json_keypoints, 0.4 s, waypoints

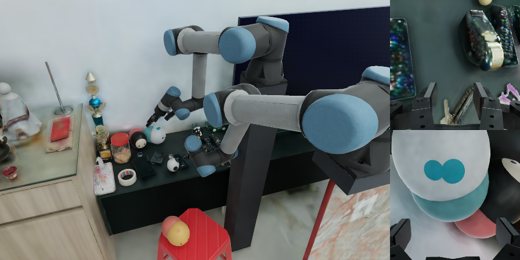R 430 -760 274, 50 -25 -83, 64 75 16, 85. L 237 -435 237, -22 -58 -78, -95 -4 30, 38. Camera 562 623 1212, -24 -77 -59, -96 29 0
{"right": {"points": [369.6, -730.5, 373.0, 396.8, -799.6, 265.3, 463.6, -721.0, 282.4]}, "left": {"points": [263.8, -365.9, 331.3, 209.7, -436.6, 245.7, 264.8, -434.2, 228.5]}}

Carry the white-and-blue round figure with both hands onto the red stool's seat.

{"right": {"points": [368.4, -734.2, 347.2, 396.1, -803.1, 239.4, 462.3, -723.9, 256.6]}, "left": {"points": [262.8, -363.4, 323.7, 208.7, -433.8, 237.9, 263.7, -431.4, 220.6]}}
